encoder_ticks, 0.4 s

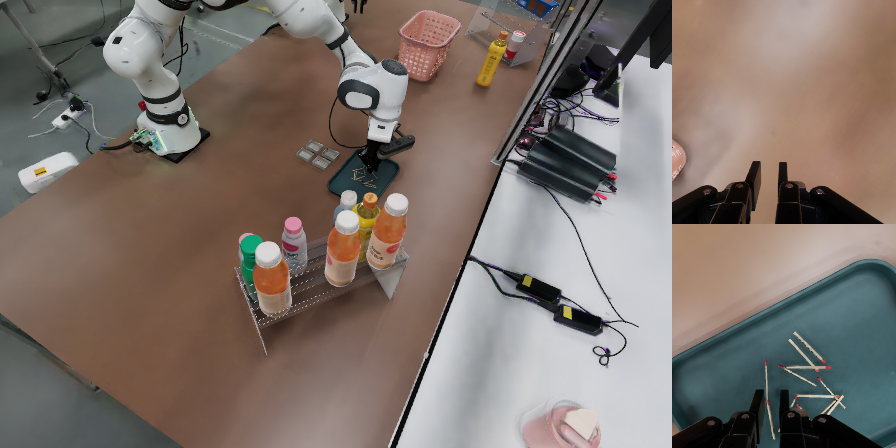R joints 20 40 -2 -100 0 139 49, 625 -307 33, -1 -1 -100, -48 -88 1, 16. L joints -58 -9 4 -129 0 125 2, 320 124 292, 4 -7 -100, -80 -60 1, 18. Camera 888 -1139 884, -24 54 -81, 87 49 6
2275,2505,2031,913,2044,3625,2600,16,1389,1945,2098,575,2049,3466,2069,18

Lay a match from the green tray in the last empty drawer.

2271,2547,2032,945,2046,3640,2599,16,1389,1945,2098,575,2049,3466,2069,18
